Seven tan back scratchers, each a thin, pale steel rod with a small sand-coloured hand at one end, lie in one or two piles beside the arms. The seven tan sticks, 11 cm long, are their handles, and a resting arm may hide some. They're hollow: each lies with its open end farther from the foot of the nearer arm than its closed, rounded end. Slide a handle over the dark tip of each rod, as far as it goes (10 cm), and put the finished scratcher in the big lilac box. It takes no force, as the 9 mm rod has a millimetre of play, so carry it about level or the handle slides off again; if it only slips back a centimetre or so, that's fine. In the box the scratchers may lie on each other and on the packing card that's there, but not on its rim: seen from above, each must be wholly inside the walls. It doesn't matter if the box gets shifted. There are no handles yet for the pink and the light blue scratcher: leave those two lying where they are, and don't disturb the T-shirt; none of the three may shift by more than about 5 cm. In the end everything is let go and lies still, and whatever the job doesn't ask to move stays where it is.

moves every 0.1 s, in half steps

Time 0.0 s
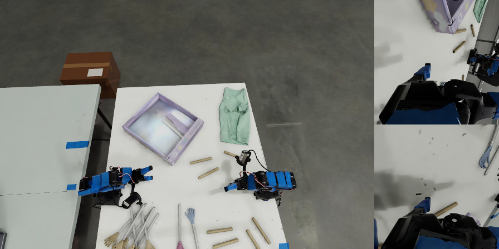C562 R547716289443582501578554532116 L467709297577563515440578484116

R490498502498504500500 L504498485497506505500
R481500505498506498500 L505496469491514509500
R484504511490520489500 L506498438485528523500
R486508516483534484500 L506498412483538533500
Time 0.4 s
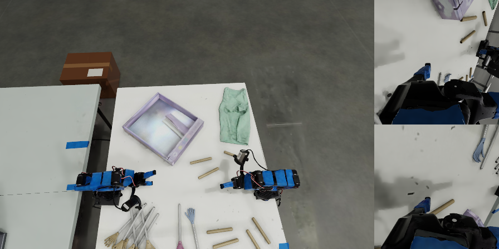C562 R542714290443582502581556521116 L467710289569572501429569486116

R490508526476552479470 L493504394487544545490
R495508531470568475470 L482504385492546550490
R488510538470574475460 L467502386502546550465
R480512542472576476460 L456502390510544547471
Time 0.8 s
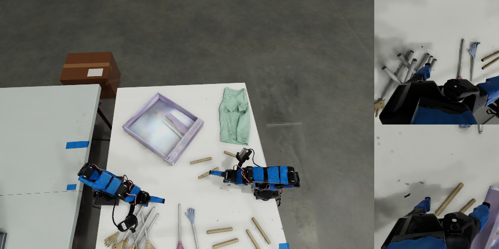C562 R539715297458590507585542467073 L464710266538590481409541508090

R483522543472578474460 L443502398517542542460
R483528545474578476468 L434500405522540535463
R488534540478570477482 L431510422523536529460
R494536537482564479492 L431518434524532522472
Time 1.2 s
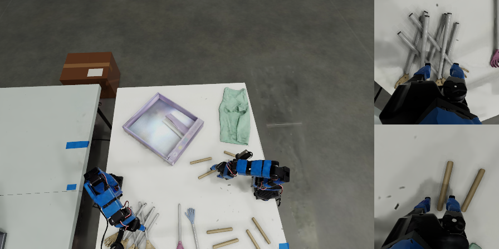C562 R534720305476597507557520421034 L451712249511599489407514535037

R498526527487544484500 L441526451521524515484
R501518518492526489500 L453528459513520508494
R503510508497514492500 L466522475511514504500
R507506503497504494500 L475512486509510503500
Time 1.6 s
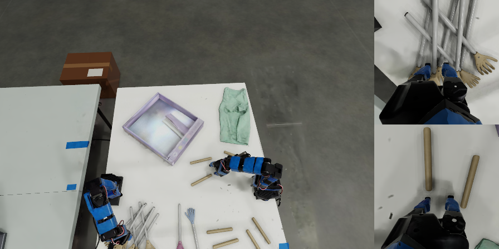C562 R533722308481598507543515411033 L442718243503600500411502546027

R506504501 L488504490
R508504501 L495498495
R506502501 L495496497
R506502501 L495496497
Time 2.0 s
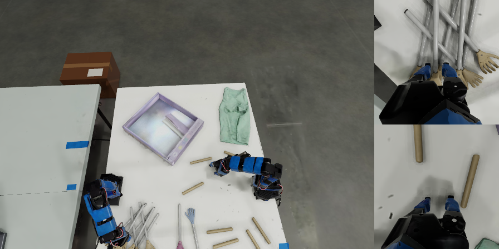C562 R533722308481598507543514411033 L442718243502600501412502547027

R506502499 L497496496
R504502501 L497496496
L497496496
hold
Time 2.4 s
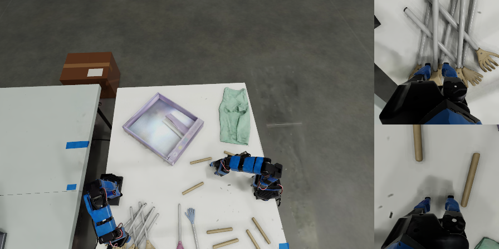C562 R534722309482598507542514410033 L441718242503600500412502548027

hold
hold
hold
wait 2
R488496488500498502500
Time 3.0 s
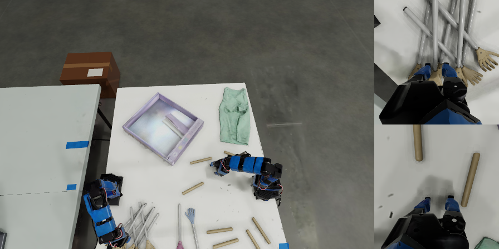C562 R534723308482598506542513410033 L441718242503600500412503548027

R474492478499494504500
R448490456499494506500
R431488438495494509500
R432496430496492511500
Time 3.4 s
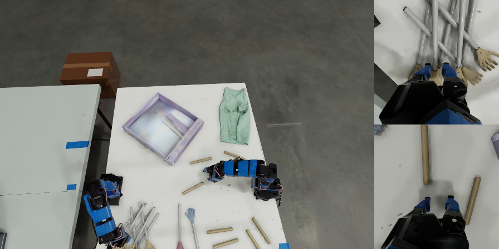C562 R523721300478597504543513411033 L441718242503600500412503548027

R436506431496494513500
R458510450497496509500
R477510469499496504500
R485504484499498506500
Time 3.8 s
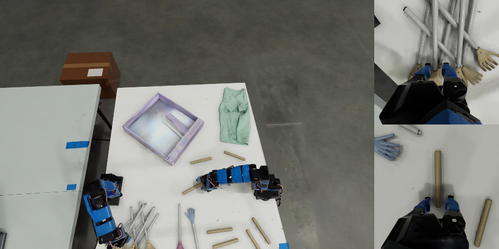C562 R517723291476597501544511411033 L441718242503600500412503548027

R491498491
R493496495
R493498495
R493498495
R493496497
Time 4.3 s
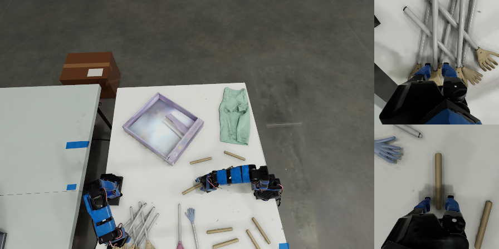C562 R517723291475597500544512411033 L441718242503600500412503548027

R497498496
R498498498
hold
hold
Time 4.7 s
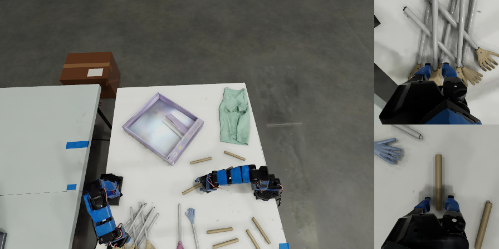C562 R516723291474597500544512411033 L441718242503600500412503548027

hold
R504514499500498498500 L503518508502500502500
R508526497499498496500 L506538513504500501500
R512532498 L506534513507500503500
R514532500 L502524514509500503500
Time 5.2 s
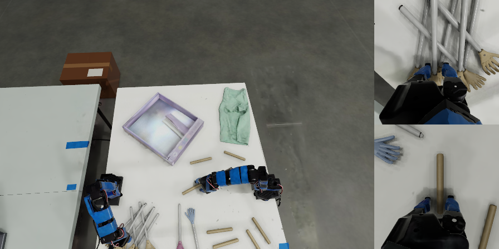C562 R516726290472596500545513411033 L442722241503600499412503548027

R511520506499504496500 L505510505502498500500
R512516512499506494500 L507506503500498500500
R510514515501506494467 L507504505502496502473
R508510513501506492467 L506506509507496503473
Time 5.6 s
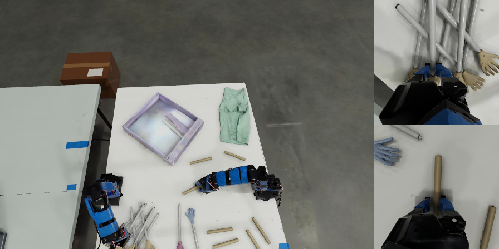C562 R515726290470595500544514411017 L442723241503600499412503547012

R506506513501506492480 L507504505504498501485
R502502514501504492488 L507504505504498501492
R504492510499504494488 L507492503502498502492
R503484508500504498488 L509480503500498500492
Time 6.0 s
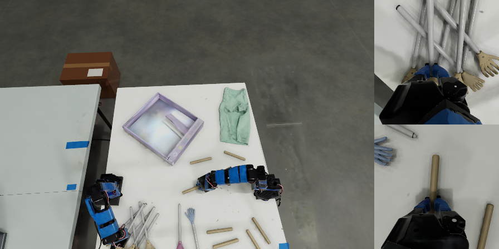C562 R515726292473596501542513410012 L443722242502600501412501547008

R509462507499506496490 L524458512500508500492
R517448505498508490490 L538442520502516502492
R525432506497518484490 L561446537503526504492
R540428508496526476490 L576458555506540509492
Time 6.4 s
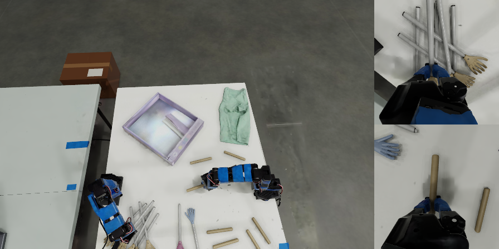C562 R521716292486599501535505406012 L451712247499600504423497564008

R544440509496530476490 L583474574504542512492
R548458508498532472490 L583488586500546514492
R542480507498524474490 L568504594499544516492
R534494507499518482490 L557510592494540515492
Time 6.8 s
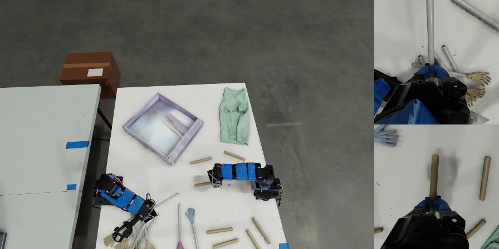C562 R530709293504600500517499401012 L466710264492600505454491589008

R517508505500510490490 L539528579494532513492
R503516504499504494490 L525542567494524511492
R501516504 L513548555496520511492
R499514504 L504550548496514511492
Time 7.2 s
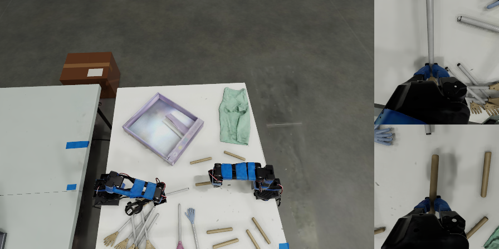C562 R530710293505600500515499401012 L472717276488599503474494596008

R501510504 L499536533497508509492
R503506504 L498524523499504506492
R503502504 L506506511497504496492
R505502503 L511492506498500488492
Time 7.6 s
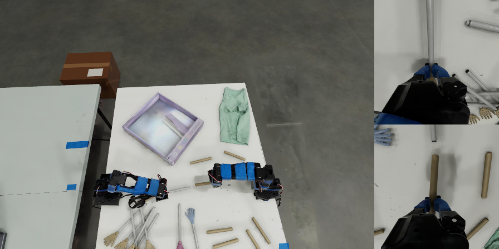C562 R530711293506600500514499401012 L473721279488599502478495597008

R505504503 L507494505499498492492
R503504504 L501498504
L499502504
L499500504
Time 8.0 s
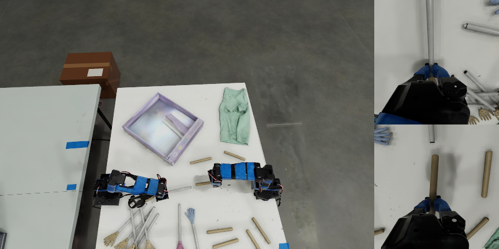C562 R530711294507600500514499401012 L474720279490600502478496597008

L497500505
L499502504
L499500504
hold
hold
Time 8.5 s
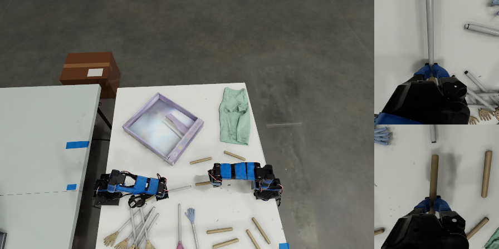C562 R530711294507600500514499401012 L474720280490599501477496597008

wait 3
R492506499501494504490
R486512500499488508490
R484514501499488508490
R486516500499488506490
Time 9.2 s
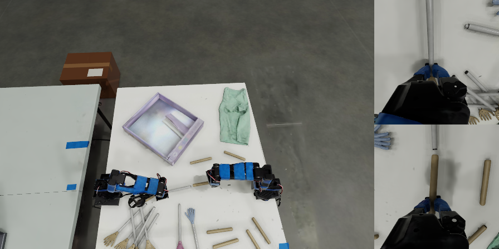C562 R527714294501600500519500402012 L474720280490599501477496597008

R488514500501490506490
R490508500501492506490
R490506502501494506490
R490506500501494504490
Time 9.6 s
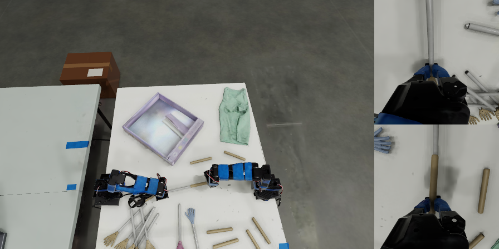C562 R525715294497600500523501403012 L474720280490599502477496597008

R492508499500494502490
R496512501
R496510499
R496510499
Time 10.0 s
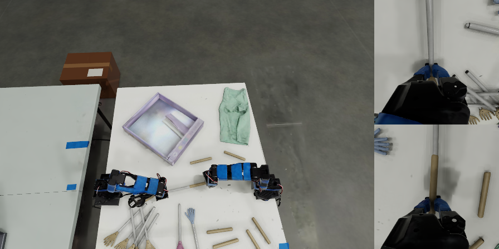C562 R524717294495600500524501403012 L474720280489599502477496597008

R496508499500496500490
R498504498
R496498499501494508490
R494494499503494516490
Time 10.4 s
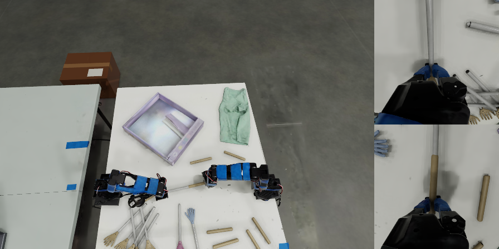C562 R523718295492600501526503403012 L473720280488599502477496597008

R498500498501494520490
R500506500502494522490
R500506500502494524490 L500502502
R498504498502496526490 L502502502
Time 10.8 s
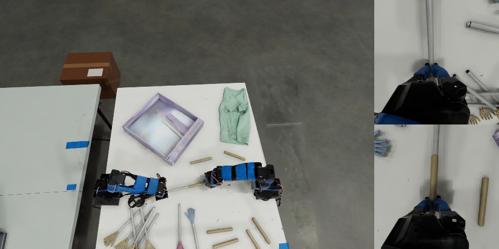C562 R523721295478597502527508404012 L473720280489599502477496597008

R498504498502496526490 L506502501500500498492
R496502499502496526490 L506504501
R487500492501498518490 L509504503
R479500485500498510490 L507502503500500498492
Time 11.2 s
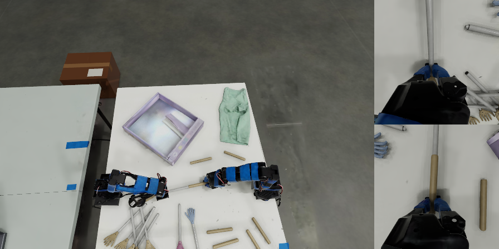C562 R522722295465594503526512404012 L474720280491600501477497597008

R484500490499496506490 L502502502
R489494492501496506490
R491492493
R491494495
R493494495
R491492493
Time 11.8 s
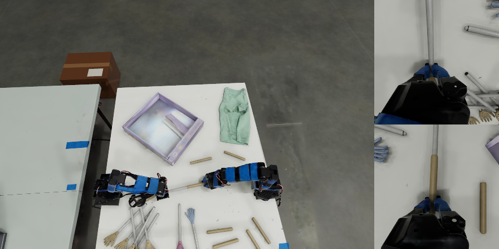C562 R521722295464593503526513404012 L475720280491600501478497597008

R493494495
R495496497
R497498496
hold
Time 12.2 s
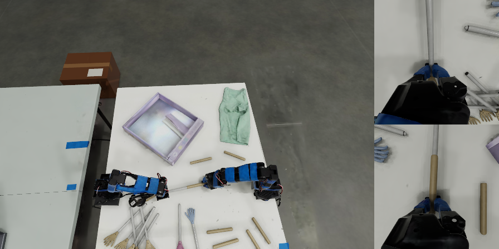C562 R521722294464593503526513404012 L475720280491600501478497598008

hold
hold
hold
R493502497500500498490 L506502501
R487504494499500494490 L511502502500500502492
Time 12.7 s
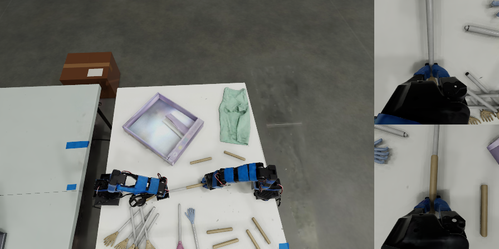C562 R519722294464593502527513404012 L475721280491600501479497598008

R481504493499500492490 L519502505
R475504496498502490490 L526502508
R475504494498500490490 L524504508
R475506496498500490490 L522506509
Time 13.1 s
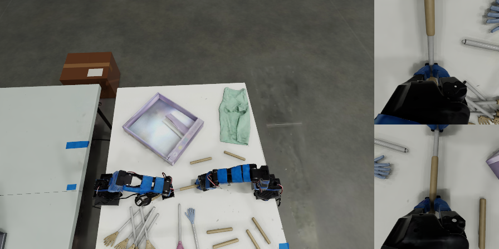C562 R512721292465594501528511405012 L481722281492600501478497597008

R481506497498502490490 L517504507
R488506498498502490490 L513504506
R494504501499502492490 L509502505
R498504502499502494490 L505500503
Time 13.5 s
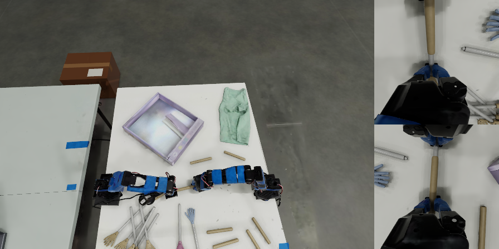C562 R509721291468595501528510404012 L483722281491600501478497597008

R506508501499502492514
R510510500501500492514 L505498503
R506500501500500498511 L505496503
R501496504500502502500 L502496498
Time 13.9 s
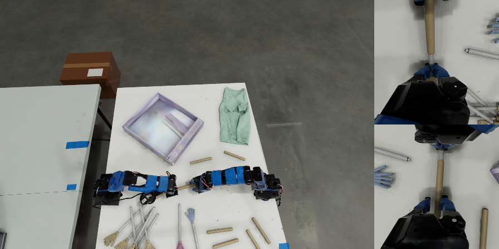C562 R508721290469595500530510405024 L483723283490599501476497597008

R501488506
R506484509
R509472521
R511462531501504496500
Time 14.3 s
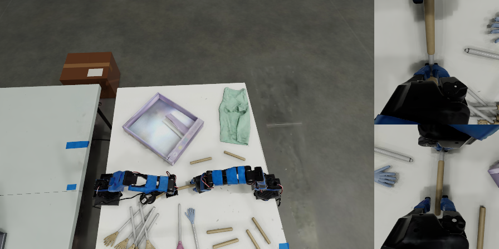C562 R509717290469595500530510405024 L483723283490599501476497597008

R523470555505506491500
R535482577504510487500
R545498592506512485507 L505484507499490496492
R552510599506512487507 L509468517501480494492
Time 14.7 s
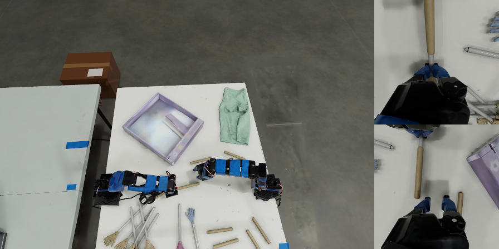C562 R514713304474596505530513405028 L483721283490600501474497597008

R557524588504514485506 L514446536500460486492
R557532576502514488500 L513432555501444484492
R552542558500510486500 L511434567501434480492
R552546546497510484500 L508446574500428476492
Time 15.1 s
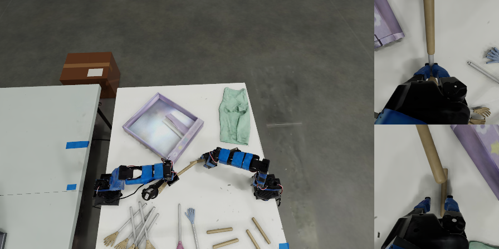C562 R522719317480598509527514405032 L486709294503600500438502578008

R540536532496508488500 L501470581499424484492
R532524523497508492500 L498490585499422492492
R522516513497506494500 L489500585497422494492
R517512507497506492500 L483502586495420497492
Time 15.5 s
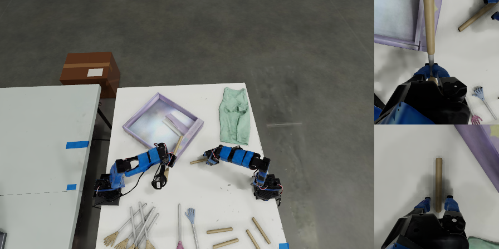C562 R525721320482598509525514404032 L485705311510599503406509533008

R515508506497504494500 L477504585495420497492
R515508506497504494500 L473504583497422494492
R513506506497504494500 L465504583495420495492
R515506506497504494500 L462502581497420494492
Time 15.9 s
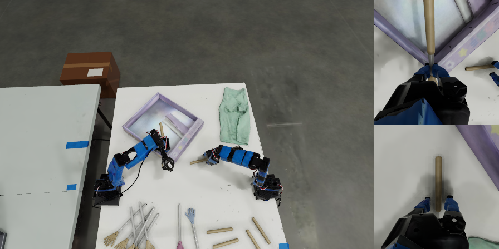C562 R525722321482598509524513404032 L478705327511599507404513476008

R511506502 L456504578497422494492
R506506501 L452504577497422494492
R504504499 L452508568497430494492
R504502499 L457514560499438494492
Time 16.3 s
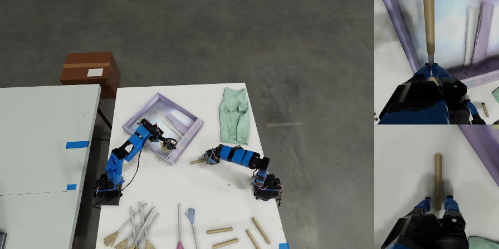C562 R526722321483598509524513404032 L469706341511599511430516431008

L470512537499458496492
L479508522500476498492
L489506508500488500492
L494504503
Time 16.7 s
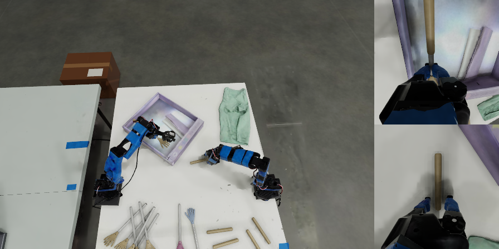C562 R526722321483598509524513404032 L466707346512598513441518421008

L498504500
L498504502
hold
hold
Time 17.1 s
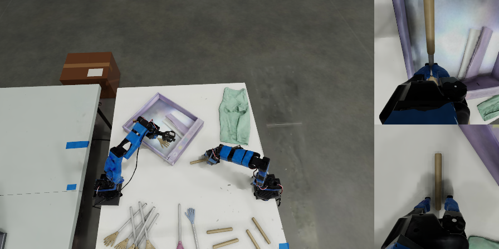C562 R526723321484598509524512404032 L466707346512598513441518421008

L498502500
hold
hold
R502514500 L498522498495500505492
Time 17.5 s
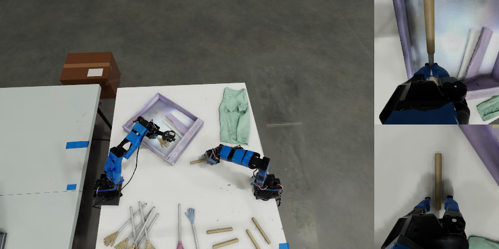C562 R527723321484598508524512404032 L466707346512598514442518421008

R502526500 L497540496491500508492
R504530497 L498558498487502510492
R506528497 L500566502487504510492
R504516499 L500560502491502508492
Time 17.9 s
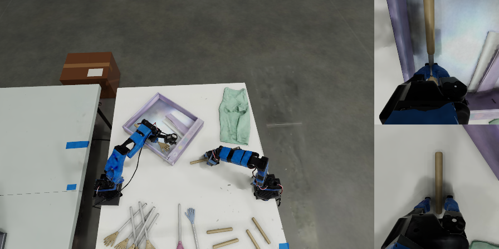C562 R526726321482598510524514404032 L465720345504600504441506419008

R508514499498502498500 L500550502495502505492
R507514503497504496468 L498532500494502503492
R505512505497504494468 L495526495495500505492
R503506508497504494480 L497514496498502502515
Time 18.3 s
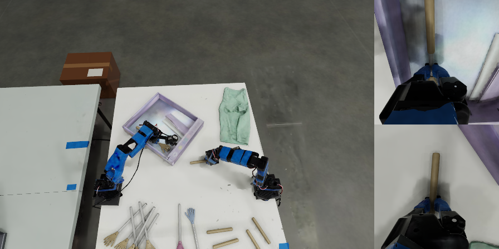C562 R525726322480597511523515404012 L466724346504600504441505419009

R501502508497504496488 L502498502502502498515
R503492506498506498488 L500496498500500500512
R501484504498506500488 L497500496
R496464486498502498490 L497488496
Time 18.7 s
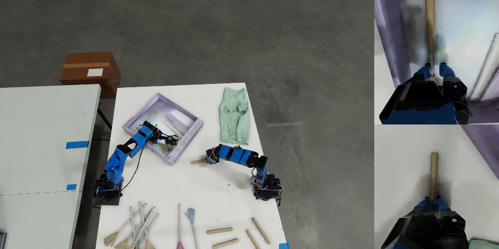C562 R527726322486599508521511403012 L466724346505600504441506419022

R495450470495500497490 L497478496
R493436455495500495490 L514462486502506500500
R497428442492500491490 L528452471500512500500
R503438429494500485490 L548448448502522498500
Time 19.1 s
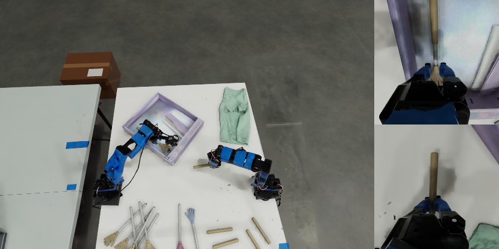C562 R529714312497600501519502402012 L468717342503600502437504422022

R511450419493502481490 L561454427504530497500
R519472420496502476490 L564460407504536497500
R524488425500500476490 L565466398505538495500
R520494448501498484490 L556476386502542498500
